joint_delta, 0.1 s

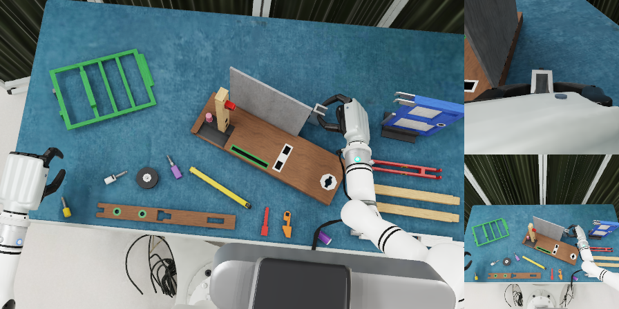R joints 46 -100 25 -64 -35 43 6, 558 -175 77, 29 82 -50, 94 -33 1, 22, tips -9 79 132, -8 125 138, -15 90 84, -33 89 79, -52 94 76. L joints -4 -67 -3 -88 91 86 2, 339 399 200, 52 -33 -79, 84 2 55, 24, tips -7 69 135, -5 117 141, 6 84 87, 23 85 82, 42 91 79. Camera 202 15 1118, 21 2 -98, 10 -99 0

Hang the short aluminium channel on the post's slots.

R503528503457531510474478 L500500500500500500500507t500501500i500499500
